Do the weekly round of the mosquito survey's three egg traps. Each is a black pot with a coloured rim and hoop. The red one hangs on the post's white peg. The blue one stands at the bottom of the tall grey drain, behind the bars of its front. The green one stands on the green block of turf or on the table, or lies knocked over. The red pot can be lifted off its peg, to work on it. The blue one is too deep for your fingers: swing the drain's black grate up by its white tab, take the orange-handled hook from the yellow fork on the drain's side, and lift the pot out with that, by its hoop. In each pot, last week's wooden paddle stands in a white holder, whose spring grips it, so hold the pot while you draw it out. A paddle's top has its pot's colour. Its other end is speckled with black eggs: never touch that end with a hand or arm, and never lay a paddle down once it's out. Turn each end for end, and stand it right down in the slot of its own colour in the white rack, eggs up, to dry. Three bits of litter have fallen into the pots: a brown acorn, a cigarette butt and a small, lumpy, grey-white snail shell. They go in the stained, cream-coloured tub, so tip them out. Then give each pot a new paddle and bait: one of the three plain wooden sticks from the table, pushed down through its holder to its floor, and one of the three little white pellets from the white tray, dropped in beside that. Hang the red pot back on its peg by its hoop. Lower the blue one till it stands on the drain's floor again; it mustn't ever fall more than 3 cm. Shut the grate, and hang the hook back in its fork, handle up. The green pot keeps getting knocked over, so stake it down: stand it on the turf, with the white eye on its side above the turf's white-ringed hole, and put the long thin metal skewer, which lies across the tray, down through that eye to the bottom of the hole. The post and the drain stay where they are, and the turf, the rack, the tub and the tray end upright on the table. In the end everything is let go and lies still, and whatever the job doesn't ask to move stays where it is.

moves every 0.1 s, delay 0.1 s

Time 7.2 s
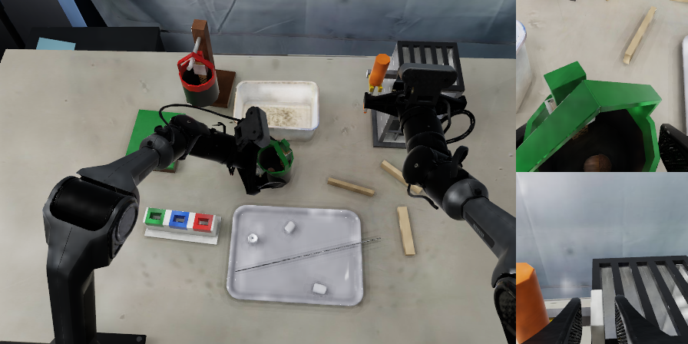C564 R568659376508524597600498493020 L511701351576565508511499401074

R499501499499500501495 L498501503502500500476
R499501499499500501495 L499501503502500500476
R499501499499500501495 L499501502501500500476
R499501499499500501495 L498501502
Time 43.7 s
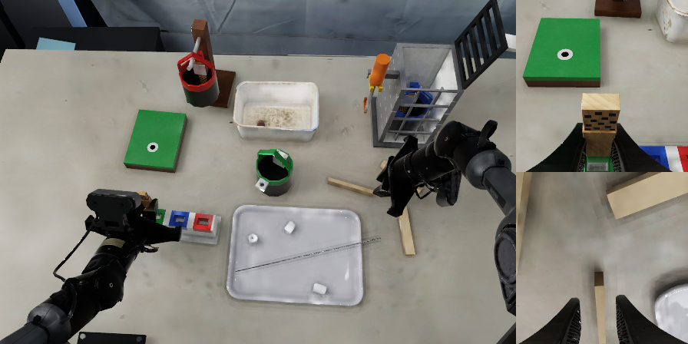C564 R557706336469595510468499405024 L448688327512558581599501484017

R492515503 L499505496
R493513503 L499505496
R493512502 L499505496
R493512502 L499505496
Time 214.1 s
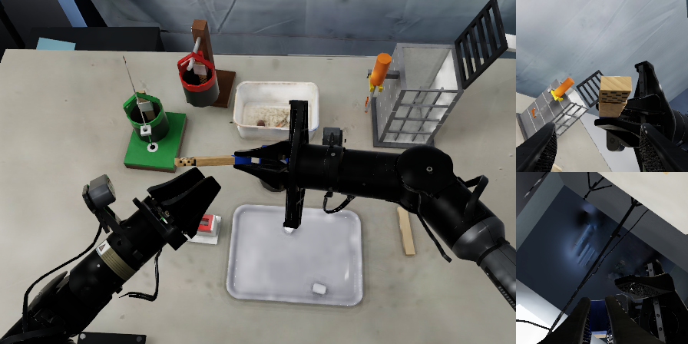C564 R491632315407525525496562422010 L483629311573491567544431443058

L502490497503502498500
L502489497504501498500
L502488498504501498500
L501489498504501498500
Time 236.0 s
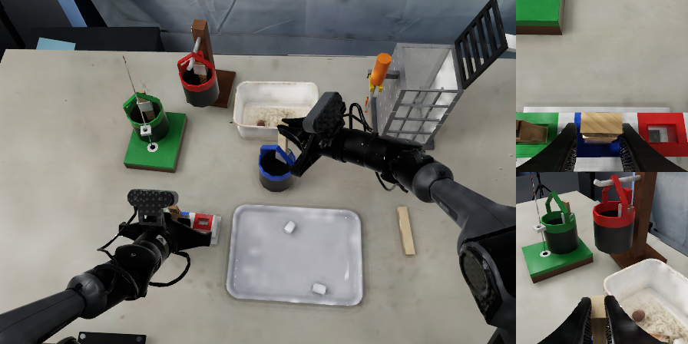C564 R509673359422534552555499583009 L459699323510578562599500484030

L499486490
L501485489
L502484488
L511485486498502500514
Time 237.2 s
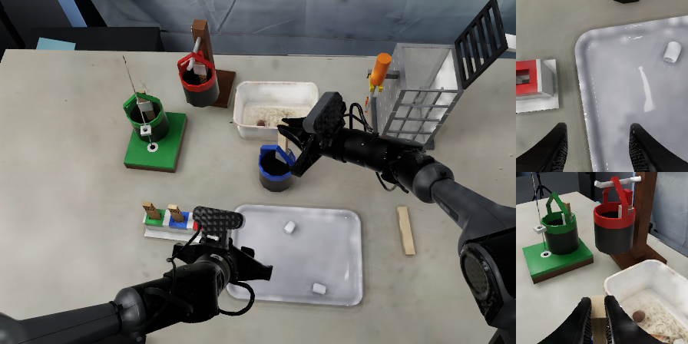C564 R509673359422534552555499583009 L493693303513589544596501471043

L575500467486510503500
L570499468487509502500
L564499469488509502500
L550501476490507502500
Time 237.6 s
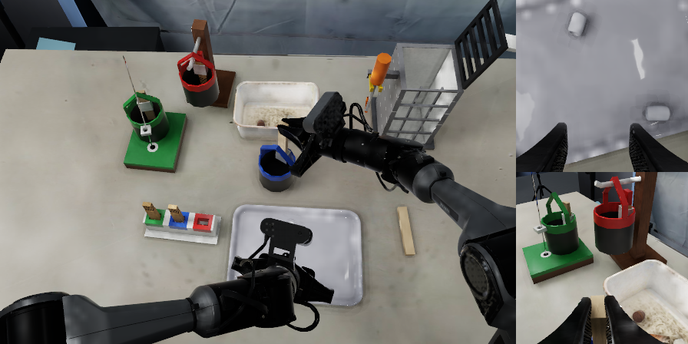C564 R509673359422534552555499583009 L514693293513594532593500463043

L540503481491506502500
L524509490494504501500
L514515496497503500500
L507511498
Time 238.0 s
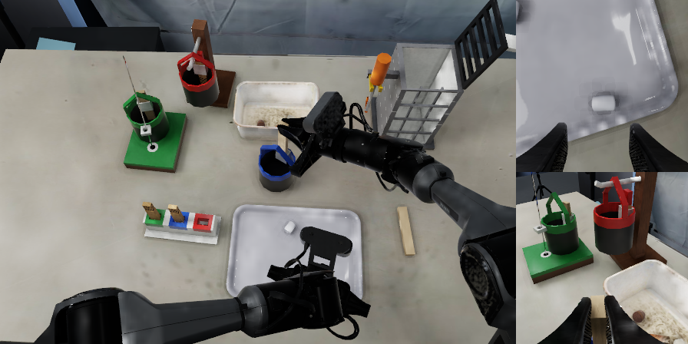C564 R509673359422534552555499583009 L525697288510597523591500459043

L507505498
L505500498
L504499498
L504499498
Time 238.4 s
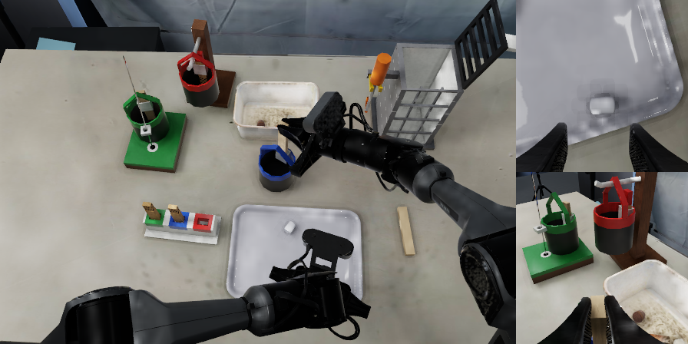C564 R509673359422534552555499583009 L525699288510597523591500458043

L504499498
L504499498
L504498498
L503499498
L502499498
L502499498
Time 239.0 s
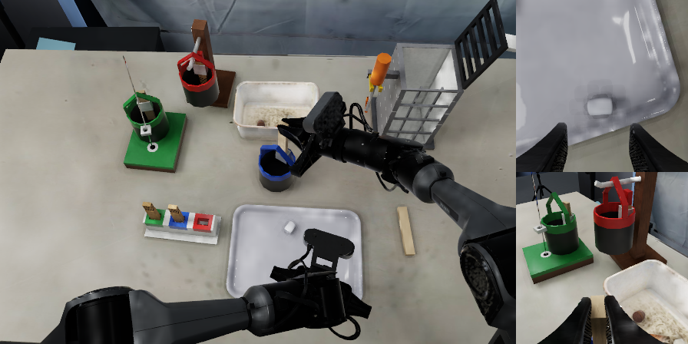C564 R509673359422534552555499583009 L526699288511597523591499458043

L502499498
L502499498
L502499498
L502499498
L501499499
L501499499
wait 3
L502508502
L502518504
L502523505
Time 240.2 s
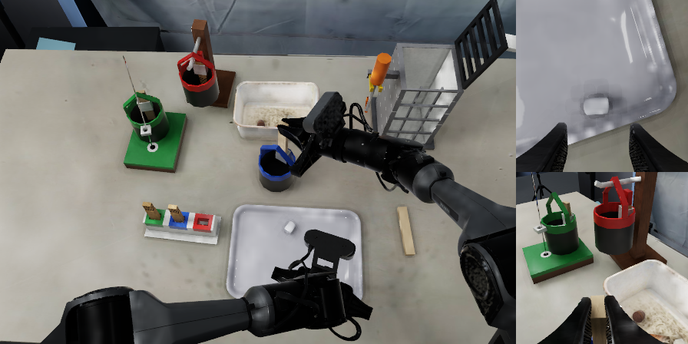C564 R509673359422534552555499583009 L527700288512597522590498457043

L501525506
L501521507
L501519508
L500516509
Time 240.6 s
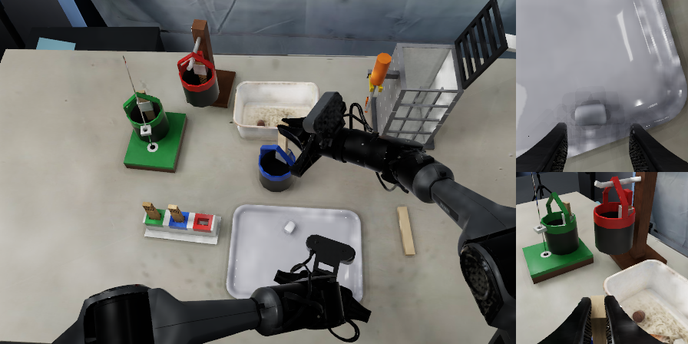C564 R509673359422534552555499583009 L528708288512597521590498456043

L500516509
L499510508
L498506506
L498502505501499500495
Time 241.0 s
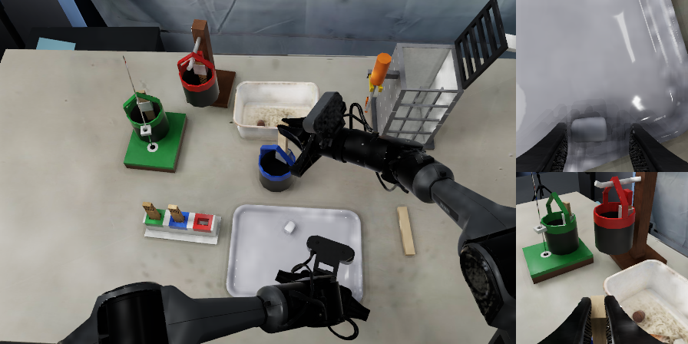C564 R509673359422534552555499583009 L528711289513597521590498456043

L498502505501499501495
L498501505501499501490
L497501505501499501490
L498500505501499500490
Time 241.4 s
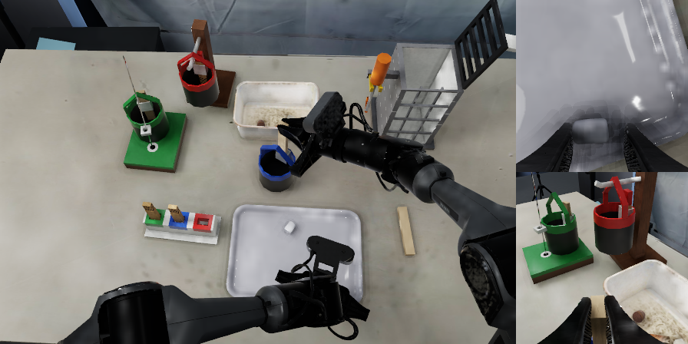C564 R509673359422534552555499583009 L528712289513597521590498456031

L498501505501499501490
L498501505501499501490
L498500505501499501490
L498500505501499500490
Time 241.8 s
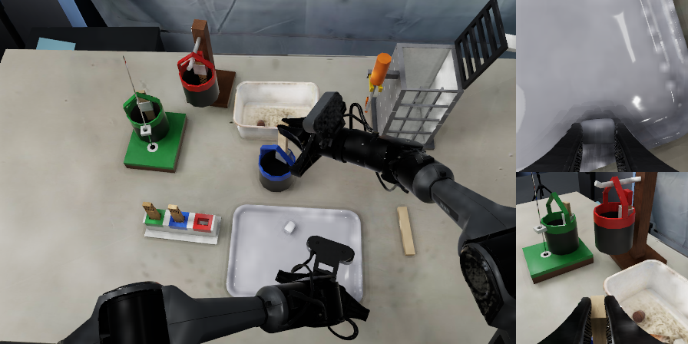C564 R509673359422534552555499583009 L528712289513597521590498456022

L498500505501499500490
L498500505501499501490
L497500505501499501505
L497500505
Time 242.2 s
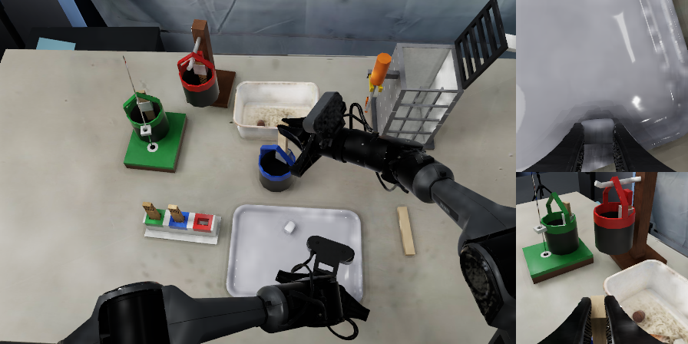C564 R509673359422534552555499583009 L529712289513597521590498456020

L497500505
L498500505
L497500505
L498500504
L498500503
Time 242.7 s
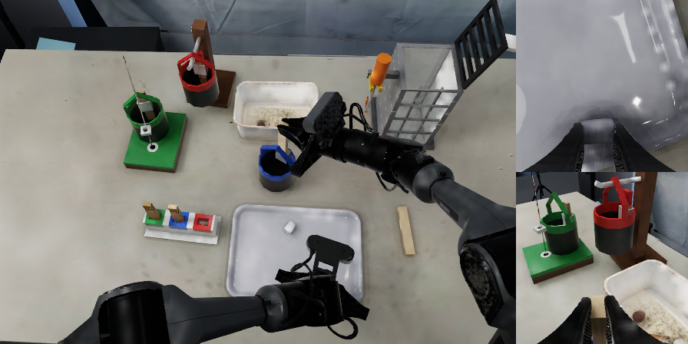C564 R509673359422534552555499583009 L528712290513597522590498456020

L498500503
L498500503
L498500503
L498500502
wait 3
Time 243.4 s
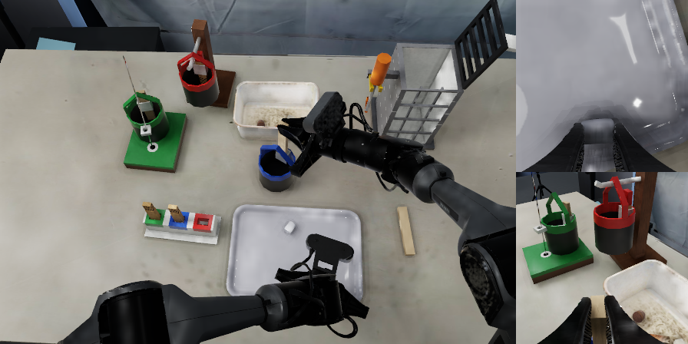C564 R509673359422534552555499583009 L528711290513597522590498456020

L499489502
L498478503500500499500
L490474517503502495500
L483473529506504490500
L468476544512507485500
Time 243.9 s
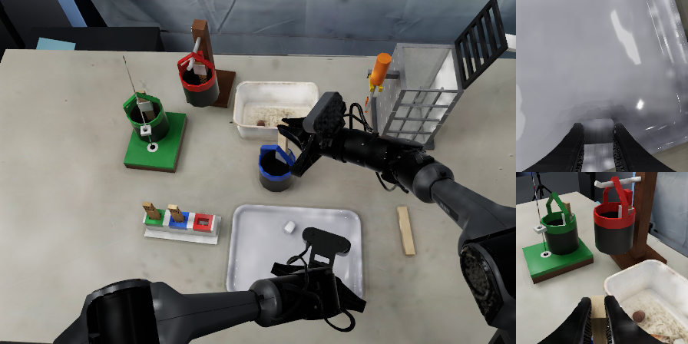C564 R509673359422534552555499583009 L525706295515596524590497456020

L457478553516510482500
L456475554521513480500
L459472550523515480500
L465466550528515481500
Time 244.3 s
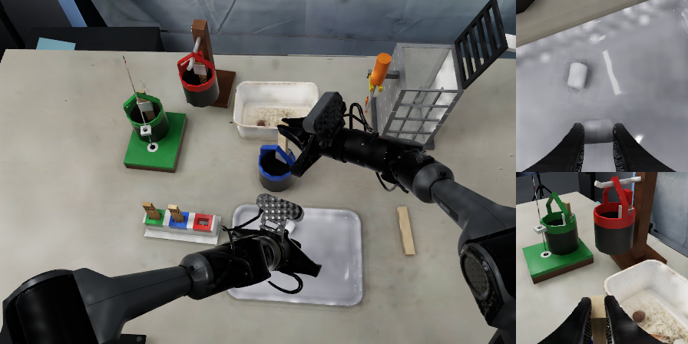C564 R509673359422534552555499583009 L509700313535586537584489447020

L468460552531515482500
L473458548532512486500
L477458542531510489500
L482465531526506493500
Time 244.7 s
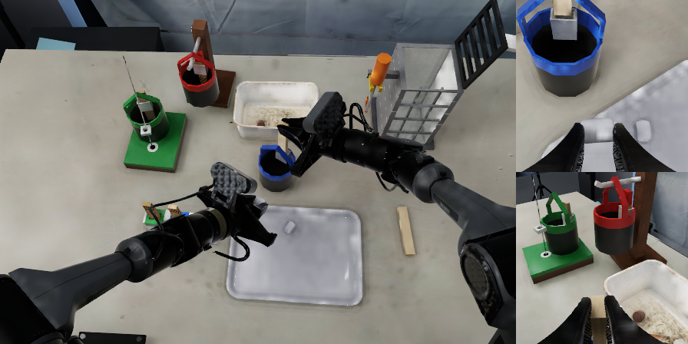C564 R509673359422534552555499583009 L499690330554564554574494433020

L486470523520503494500
L492479513512501496500
L498486506507501497500
L501490501504500498500
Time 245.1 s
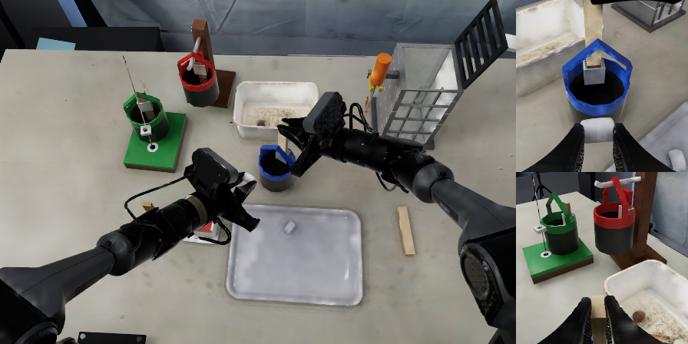C564 R509673359422534552555499583009 L495684336558554561573500432020

L502491500503500498500
L502492500503500498500
L501492500503500498500
L502492500503501498500
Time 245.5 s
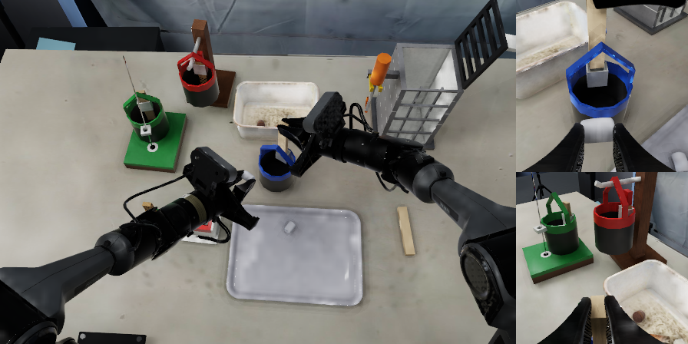C564 R509673359422534552555499583009 L495684336557553562573501432020

L502492499502501497500
L502492499502501497500
L503492499502501497500
L502492500502500498500
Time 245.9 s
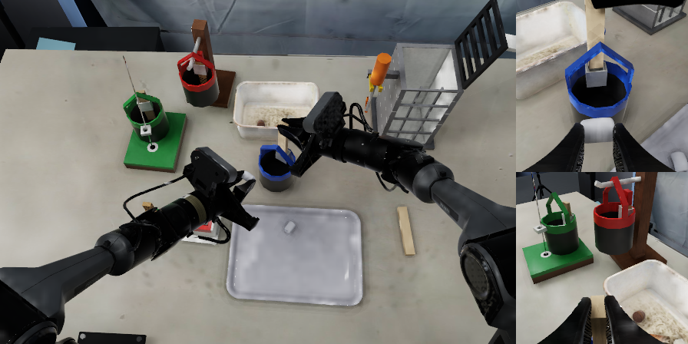C564 R509673359422534552555499583009 L495684336558553562572501431020

L502492500502500498500
L502492500502500498500
R500503500 L502492500502500498500
R500506500 L502492500502500498500
R501508500 L501492500502500498500
R501510500 L501493500502500498500
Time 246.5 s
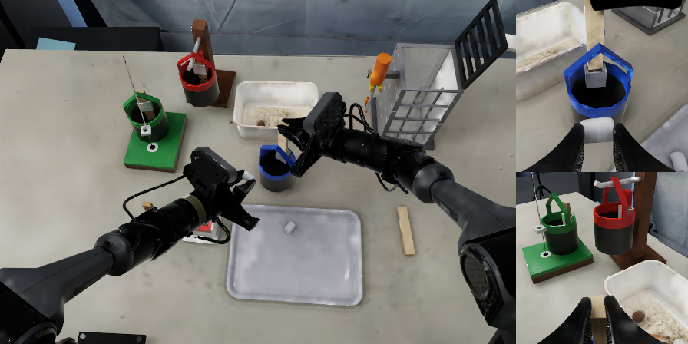C564 R509673358422534552555499583009 L495683336558553562573501431020

R501513500500500501492 L501496500
R501515501 L501497500
R501512501 L501497500
R502511501 L501497500
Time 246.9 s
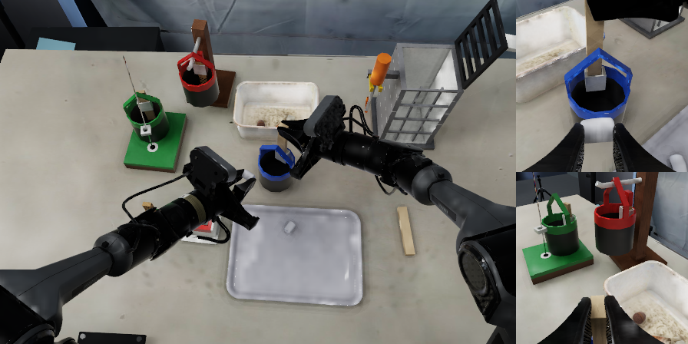C564 R509674358421531553555498584009 L495683336558552562573501431020

R502511501 L501498500
R502511501 L501498500
R502511501 L501498500
R502511501 L501498500
R502511501 L501498500
R502511501 L501498499
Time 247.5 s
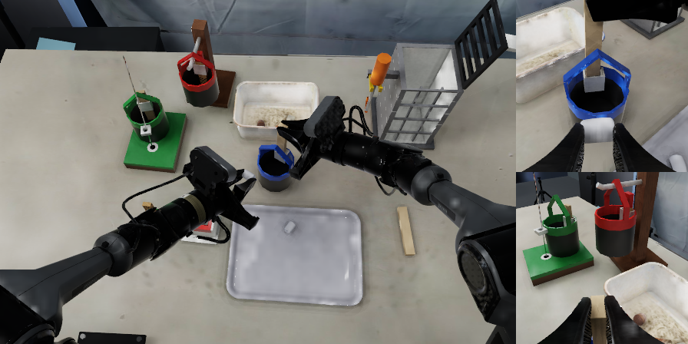C564 R509674358421531553555498584009 L495683336558552562573501431020

R502510501 L501498499
R502509501 L501498499
R502510501 L501498500
R502510500 L501498500
R502509500 L501498500
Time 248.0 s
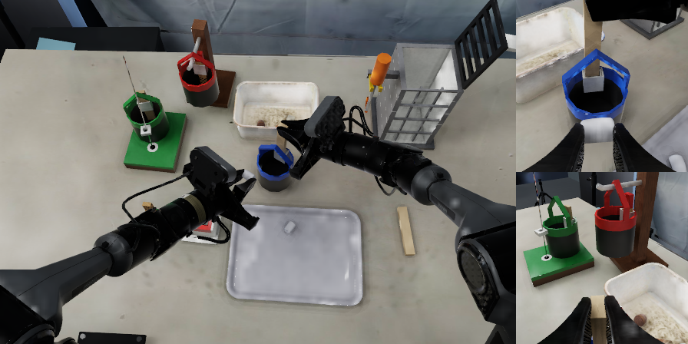C564 R509674358421530552555499584009 L495682336559552562573501431020

R502510500 L501498500
R502504501 L501498500
R502500501
hold
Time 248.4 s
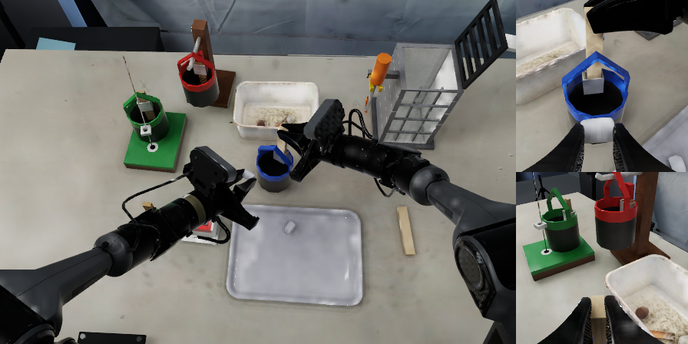C564 R509677358421532552555500584009 L495682336559551563572501431020

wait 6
R501507501
R501514501
R501520501
R500525501
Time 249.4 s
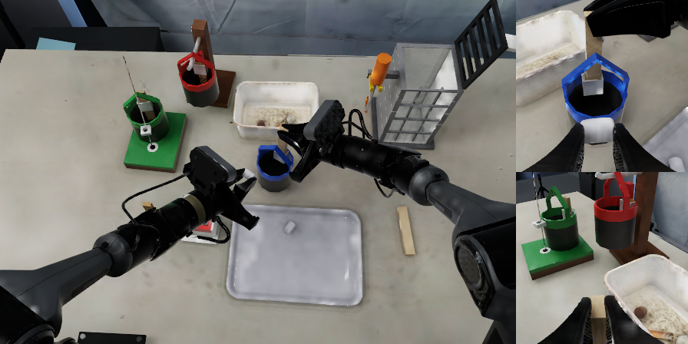C564 R509678359421532553555498584009 L495682336559551563572501431020

R500528500
R500528499
R499526499
R499525499
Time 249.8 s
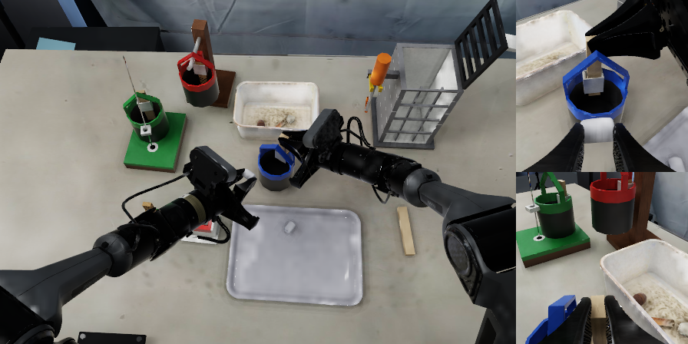C564 R510686359422533553555498583009 L495682336559551563572501431021

R498523498
R498523498
R498516498
R498511498
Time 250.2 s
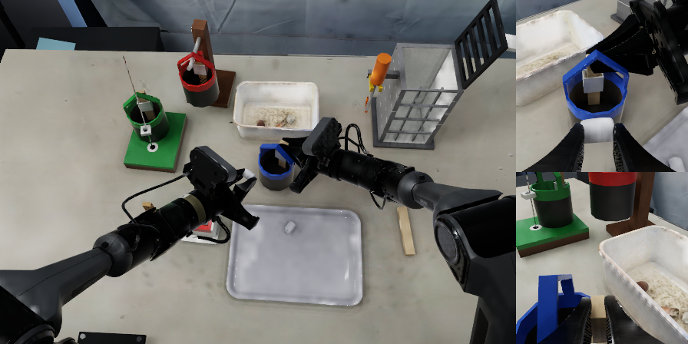C564 R510691359421532553555498583009 L495682336559551563572501431021

R499511497
R499511497
R499506497
R499501497
R499501497
R499502497
